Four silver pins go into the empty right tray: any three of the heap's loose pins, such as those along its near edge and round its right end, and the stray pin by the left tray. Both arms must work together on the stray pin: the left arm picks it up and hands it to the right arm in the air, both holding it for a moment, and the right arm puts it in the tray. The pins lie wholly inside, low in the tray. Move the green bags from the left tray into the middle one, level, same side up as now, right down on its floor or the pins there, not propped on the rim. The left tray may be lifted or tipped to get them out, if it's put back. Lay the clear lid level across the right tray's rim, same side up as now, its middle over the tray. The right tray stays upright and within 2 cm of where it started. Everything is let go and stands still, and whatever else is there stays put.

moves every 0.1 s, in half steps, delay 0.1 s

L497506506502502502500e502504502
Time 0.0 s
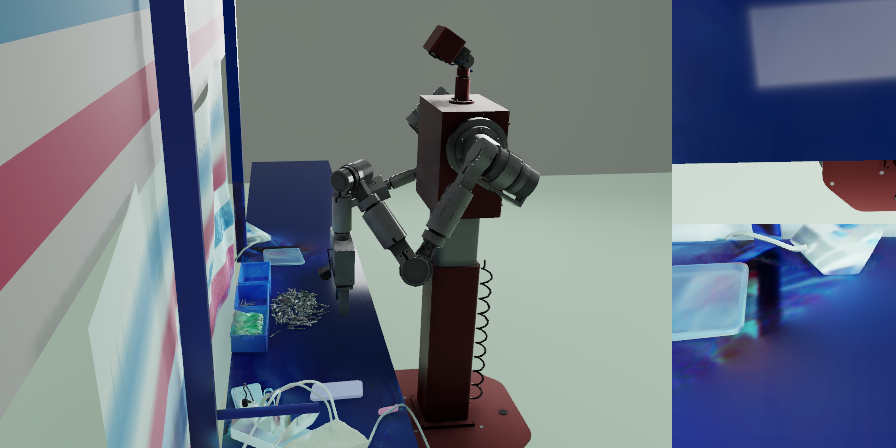C520 R500683794408538491491503600074e635646802 L503682603500600502493498600074e544653589

L489522525504508504500e509516513
L480544552507516509500e517530526
L474562576510522515500e530544535
L470572593512526519500e544552545
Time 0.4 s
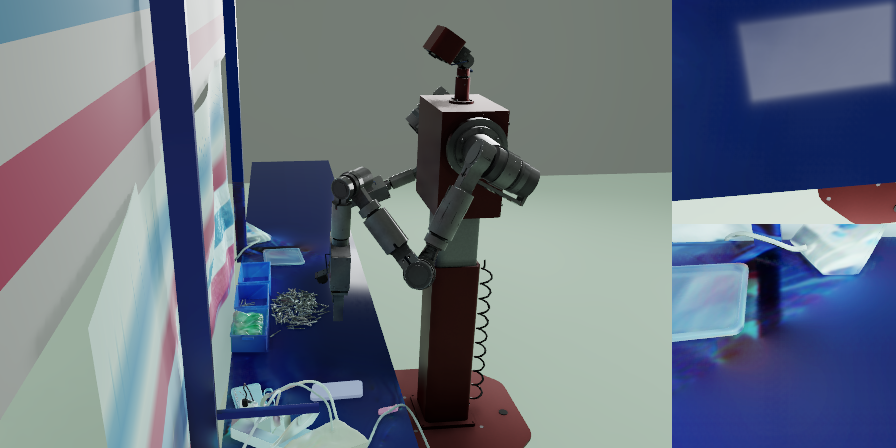C520 R500683794408538491491503600074e635646802 L500689611495600507500493600074e547657593

L471576608514530524500e553556554
L473572620515532530500e564556561
L478562628515532534500e573554566
L481548627512530535500e579546567
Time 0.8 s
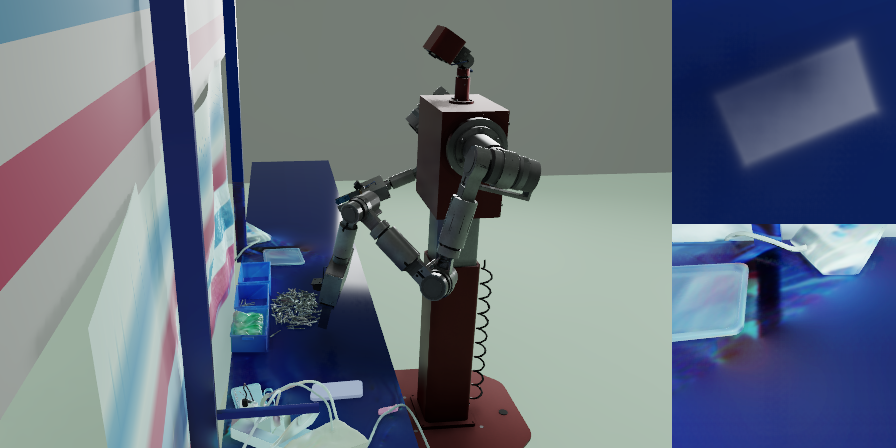C520 R500683794408538491491503600074e635646802 L493705634477595520525486596074e560669604

L483530623512528537500e581538567
L486510611510526541500e582528565
L490496597508522539500e578520561
L493488582504518535500e567512553
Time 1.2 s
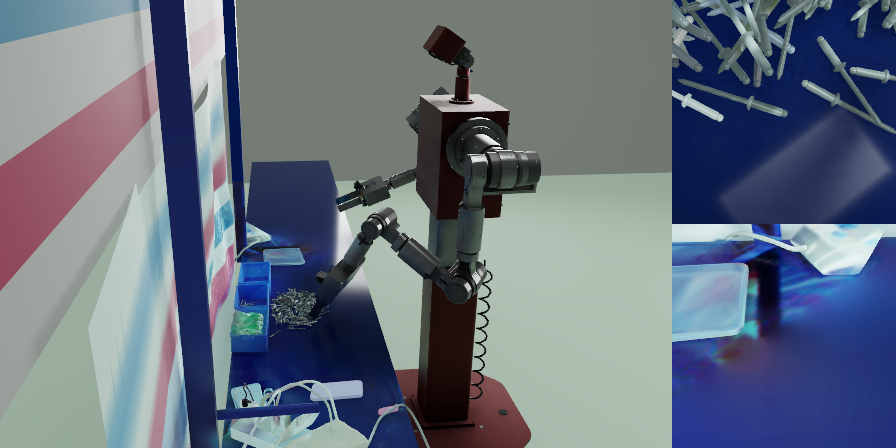C520 R500683794408538491491503600074e635646802 L489710659456583533548491587074e576676618

L497482564503514528500e556506542
L499482546502508522500e541502532
L499486526501504514500e524500519
L501494510e505500507
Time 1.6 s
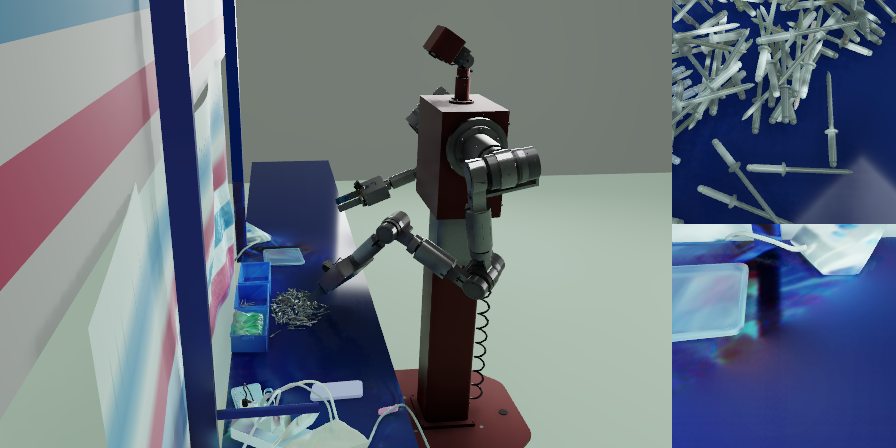C520 R500683794408538491491503600074e635646802 L488707671443573539557500582074e587678626

hold
hold
hold
hold
L499506506500500498460
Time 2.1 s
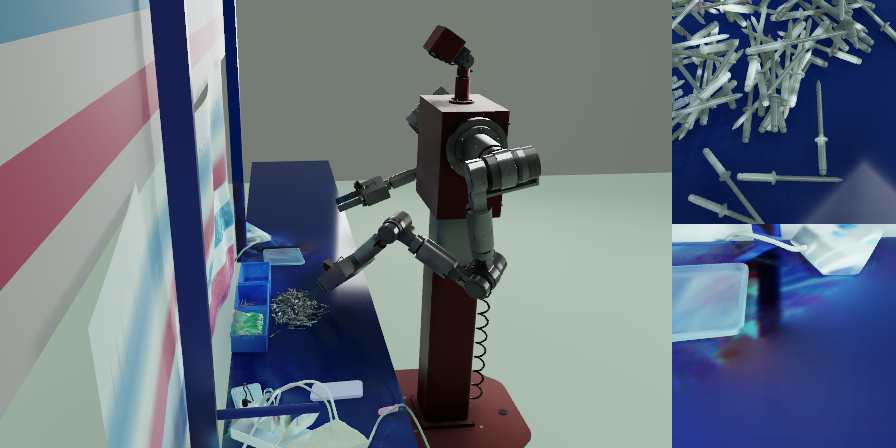C520 R500683794408538491491503600074e635646802 L488706672442572539557501582074e588678626

L499512510500500500460
L499512510500500500469e491504469
L497510508500500500482e484504460
L499508508498502502493
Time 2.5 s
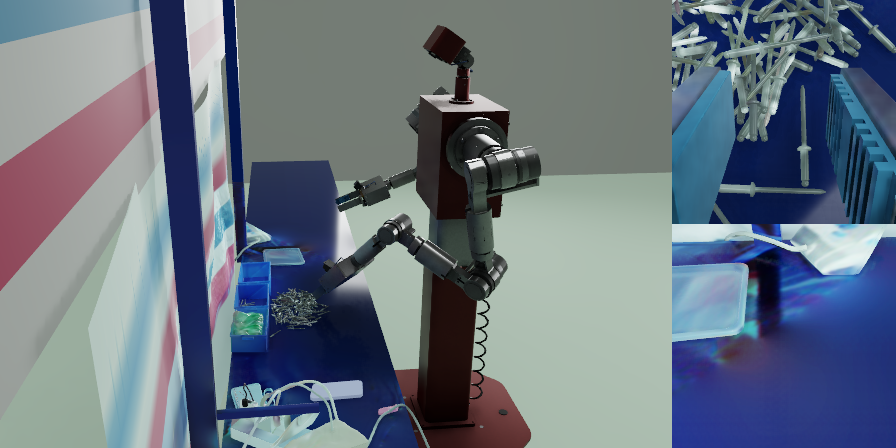C520 R500683794408538491491503600074e635646802 L488708674443572540557500582025e588678625

L501510506
L499508506
L499506506e487500474
L499506506e485500470
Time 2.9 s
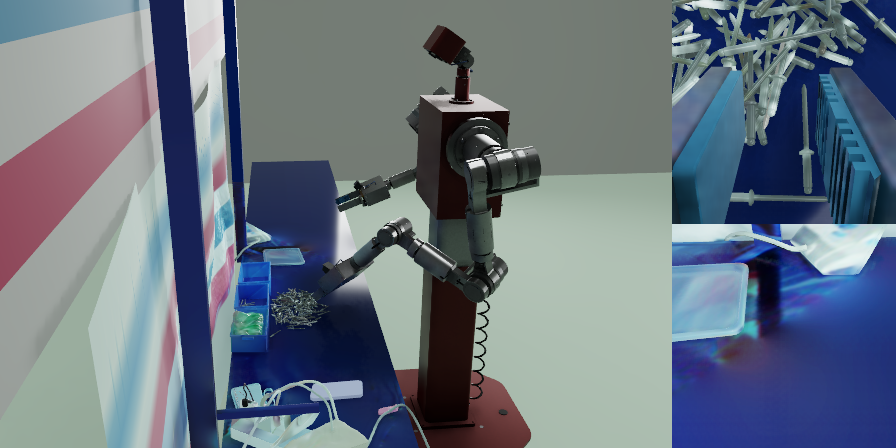C520 R500683794408538491491503600074e635646802 L488710675442572539557501582021e587678622

L499506506
L500506504
L500504504500498500500
L500504502e492500485
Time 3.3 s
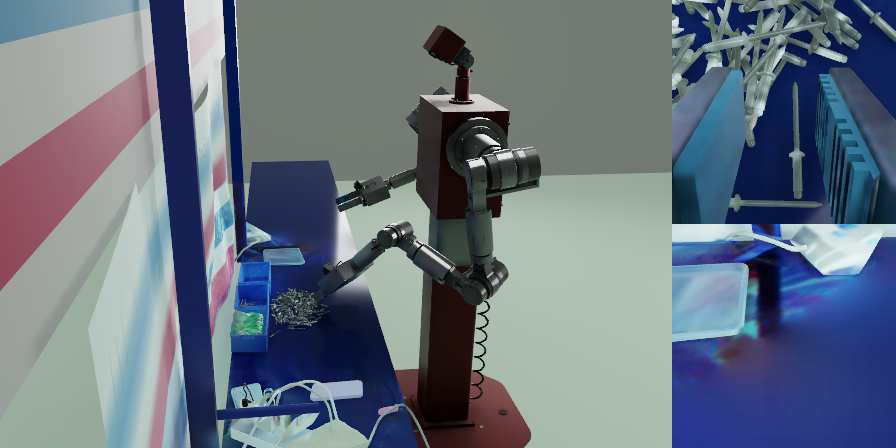C520 R500683794408538491491503600074e635646802 L487711676442572539557502582021e585678619

L500504504e488500479
L500504504
hold
L500502502
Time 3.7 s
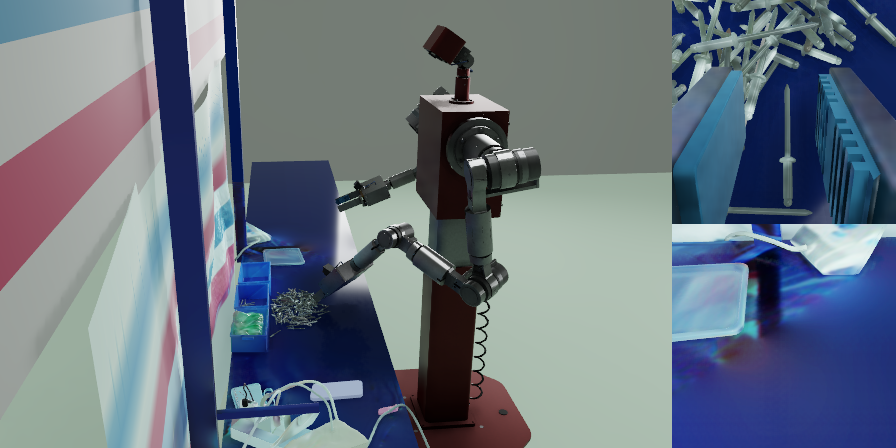C520 R500683794408538491491503600074e635646802 L488712677442572539557501582021e584678617

L500504504
L500504504
L500502504e491500489
L500502502e491500487
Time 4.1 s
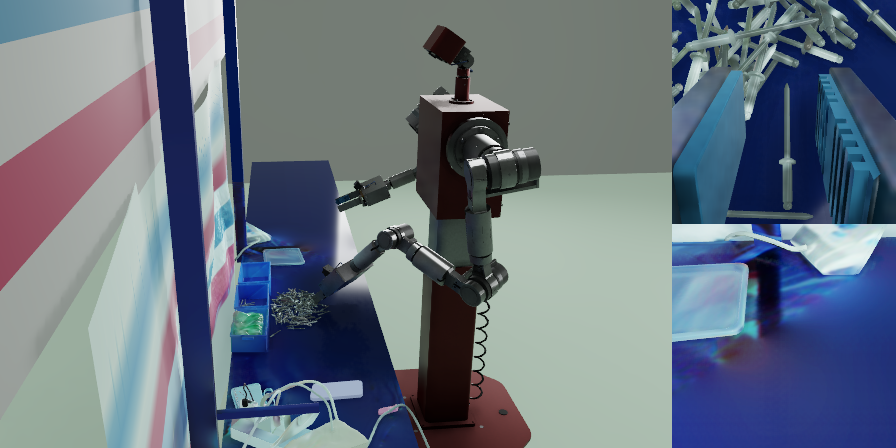C520 R500683794408538491491503600074e635646802 L487713678442572539557501582021e584678617

L500504502
L500504504
hold
hold
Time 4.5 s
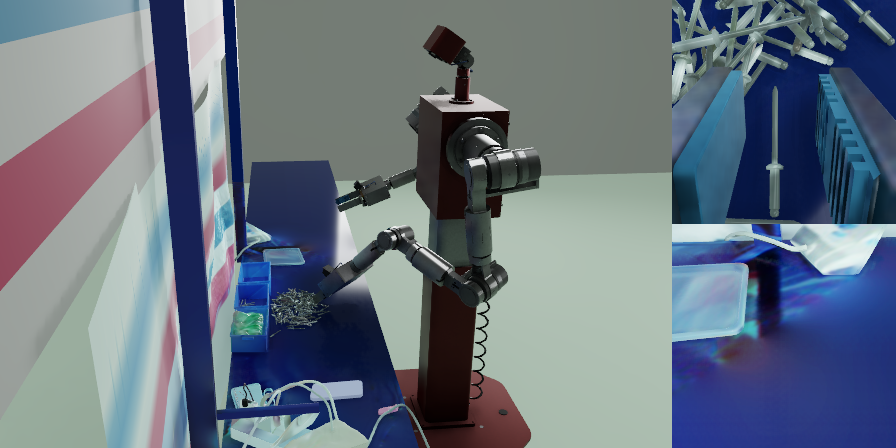C520 R500683794408538491491503600074e635646802 L487714678442572539557501582021e583678616

hold
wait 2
L500502500500500498490
L500504498500500500490
L500504498
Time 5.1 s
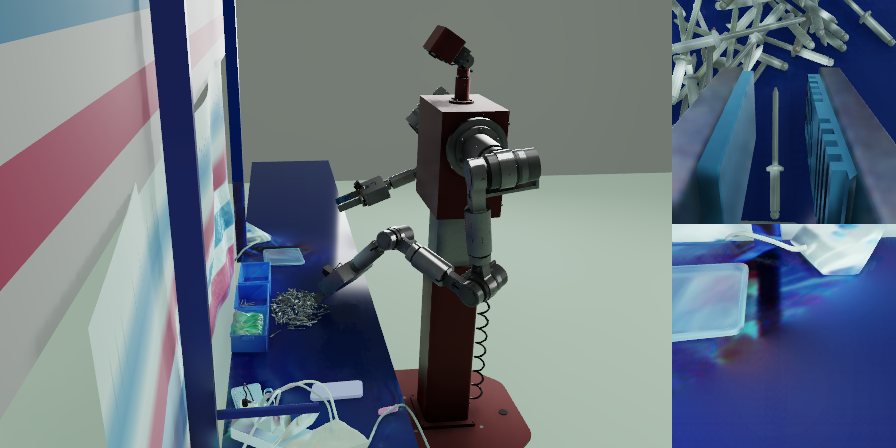C520 R500683794408538491491503600074e635646802 L487713679442572539557501582014e583678616

L498506498
L498506498
L500504500
L500504500
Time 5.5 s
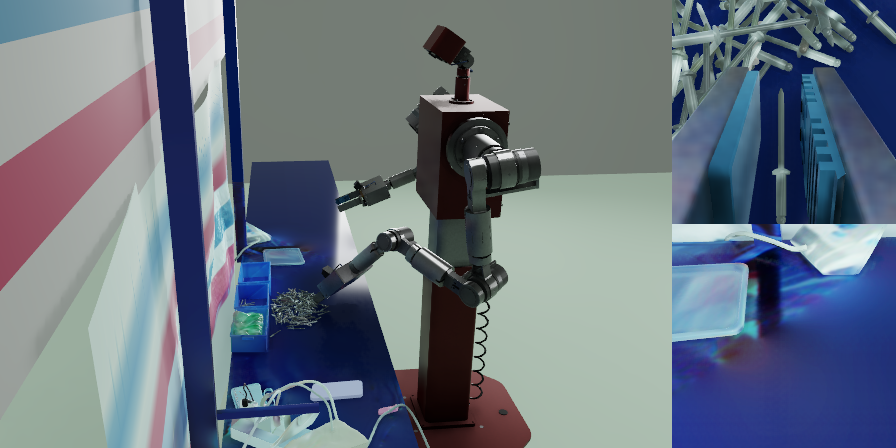C520 R500683794408538491491503600074e635646802 L487714678442571539557501582012e584678616

L500504498
L500504498
L500506500
L500506500
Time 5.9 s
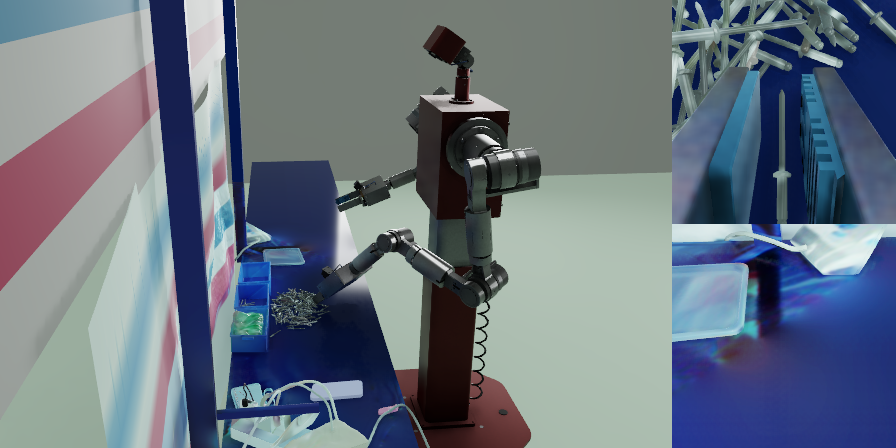C520 R500683794408538491491503600074e635646802 L486714678441571539557501582012e584678616

L500500500
L500500500
L500500500
hold
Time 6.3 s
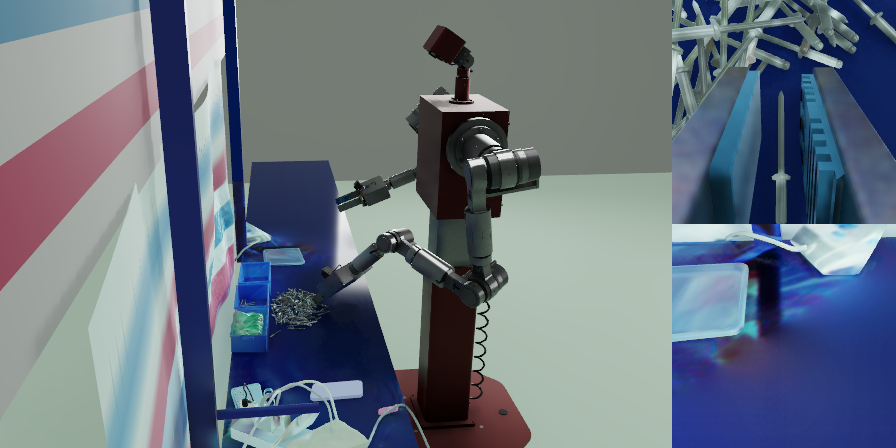C520 R500683794408538491491503600074e635646802 L486715679441571539557501582012e584678616

hold
hold
L502502500500500500495
L502502500500500500495
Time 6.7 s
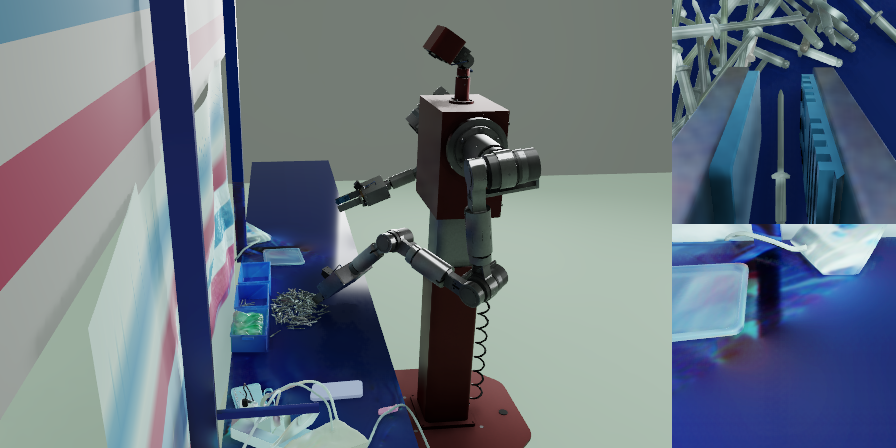C520 R500683794408538491491503600074e635646802 L487715678442571539557501582009e584678616

L500500500500500500495
L500500500500500500495
L500500500
hold
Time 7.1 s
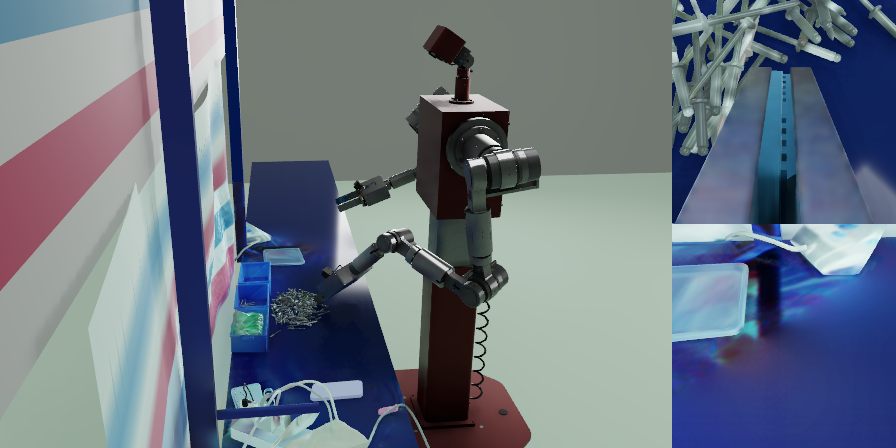C520 R500683794408538491491503600074e635646802 L487715678442571539557501582000e583678616

hold
L500500500500500500506
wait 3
L496476502
L492452503
L464442516
L440440532
L430438537
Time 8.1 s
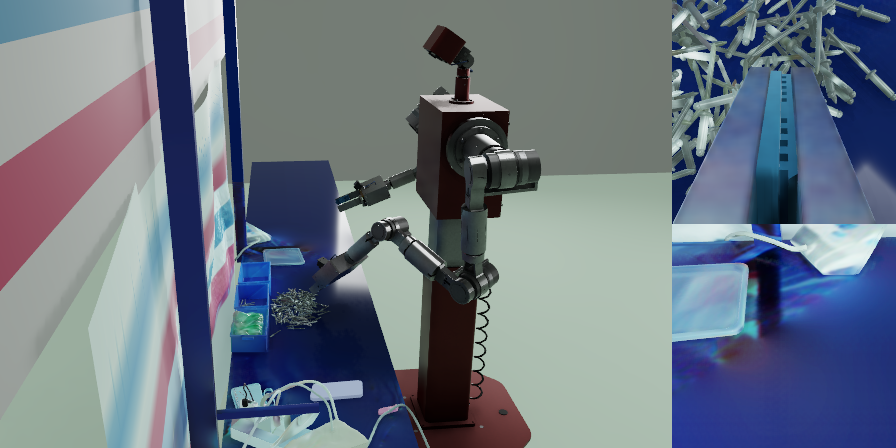C520 R500683794408538491491503600074e635646802 L482706680442572538557502582000e576676619

L430440537502502502500e408466512
L428440537e407458502
L426438534
L426440534
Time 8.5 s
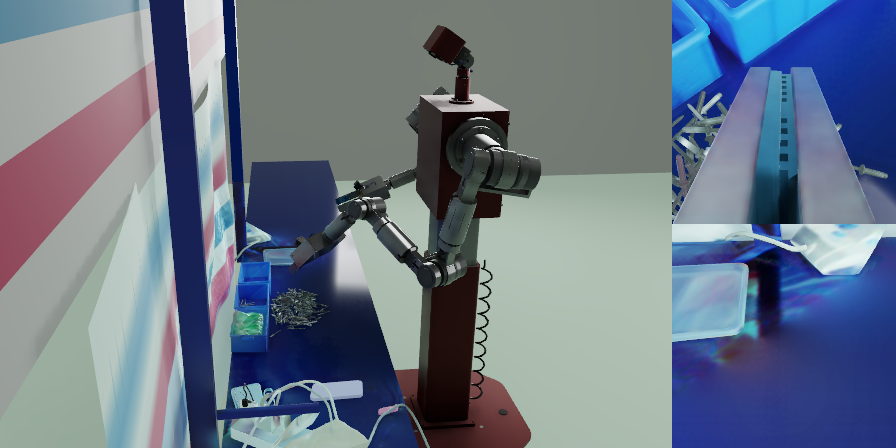C520 R500683794408538491491503600074e635646802 L467694688442571539557501582000e556668623

L426438538e416436511
L428440537e415428501
L428436537502502504500
L445456526
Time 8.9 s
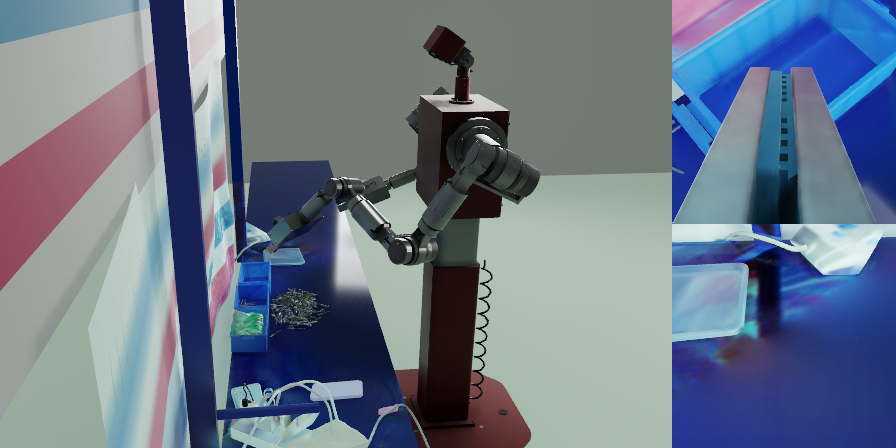C520 R500683794408538491491503600074e635646802 L451682696442571540557501582000e540655627

L462464520e458448498
L481482512e471468487
L494492503
hold
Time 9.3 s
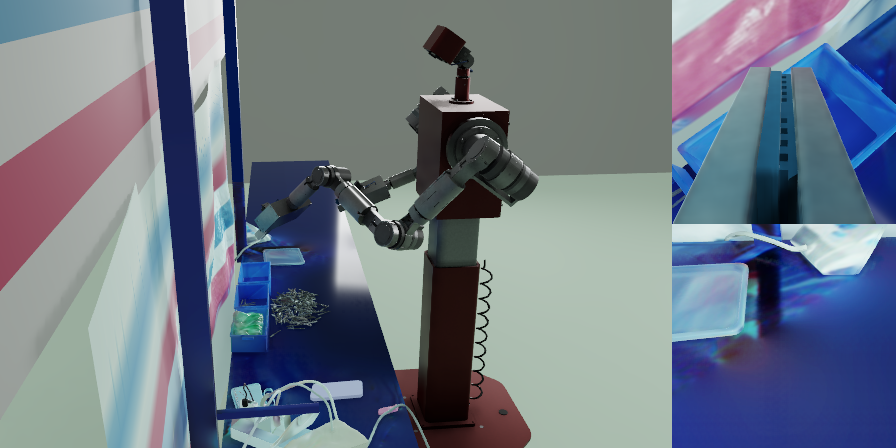C520 R500683794408538491491503600074e635646802 L444675700441570541558501582000e532646628

hold
hold
L500504504e500498500
L500520516500502498500e498494504
L499540528498506496500e495490510
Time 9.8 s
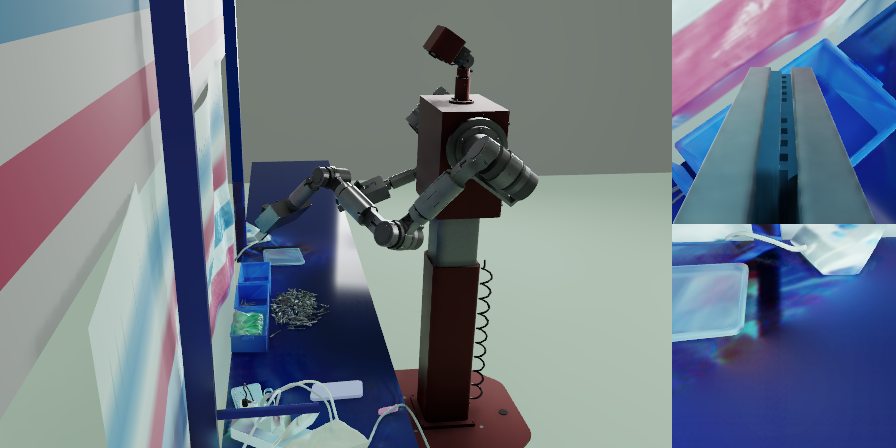C520 R500683794408538491491503600074e635646802 L444677701442570541558501581000e532646628

L498558536498506496500e493486513
L496568538500506496500e492484515
L493574529500504496500e490480517
L490578517498502496500e490478519
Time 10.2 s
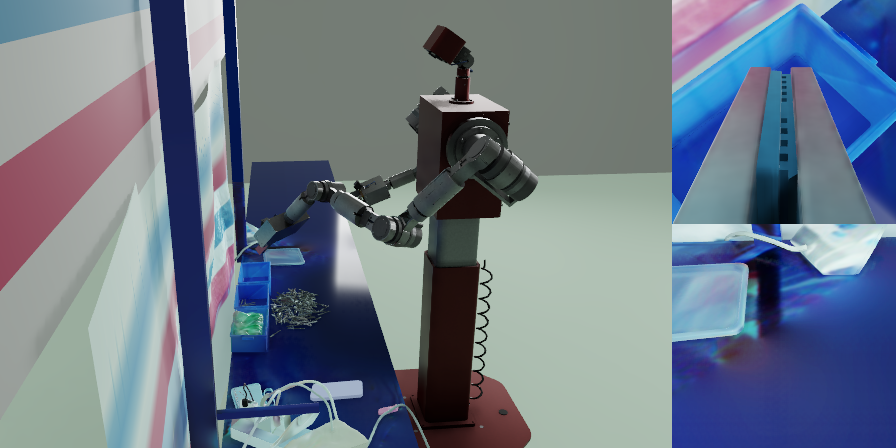C520 R500683794408538491491503600074e635646802 L443691707446573542561499579000e531643631

L487572507498502498500e492476521
L483564492498498498500e492478519
L480554484498496500500e494480517
L478540480498496502500e495484514
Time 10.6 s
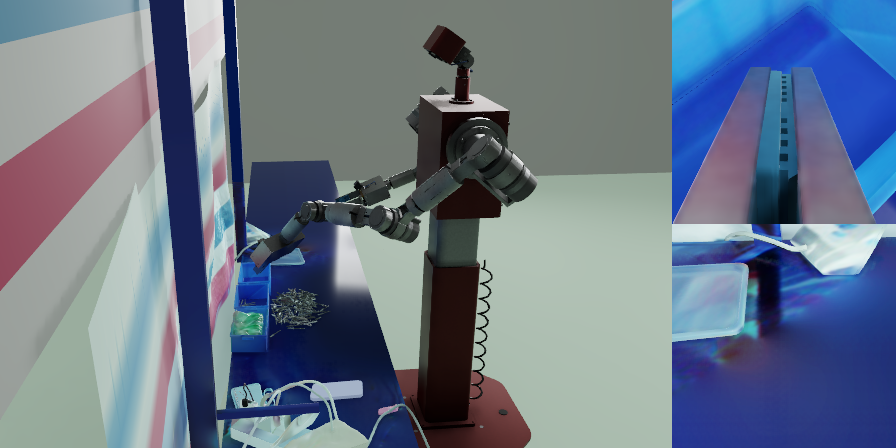C520 R500683794408538491491503600074e635646802 L440707707447575541561499580000e529639634

L482526480500496502500e497488510
L489514487e498494502
L496506496e498498500
hold
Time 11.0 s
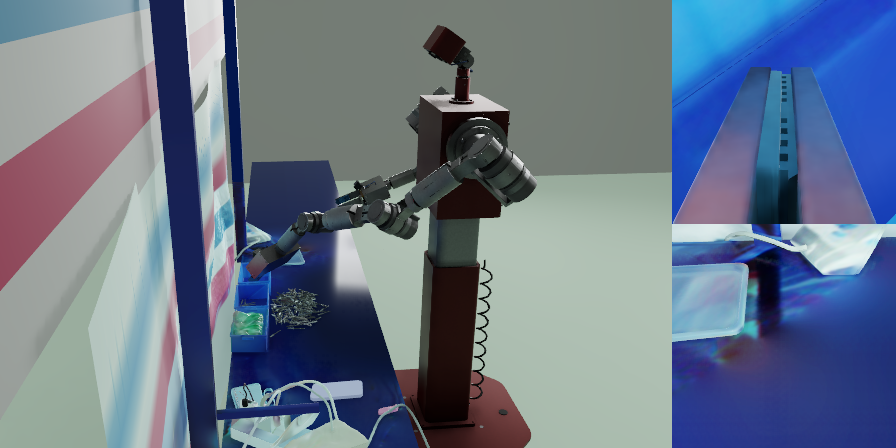C520 R500683794408538491491503600074e635646802 L437712704446574539559500581000e528637636

hold
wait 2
L504474496500500502521
L509450493500500502521
L530438483500500502506
